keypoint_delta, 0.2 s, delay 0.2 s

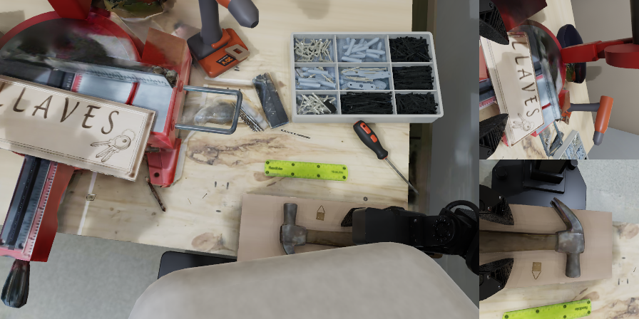R 192 742 47, -39 92 4, 9 0 100, 48. L -395 514 162, 41 59 70, 87 -2 -49, 92. Camera 776, 0 97 26, 100 0 0

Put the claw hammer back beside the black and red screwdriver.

R500501499506500541499501456
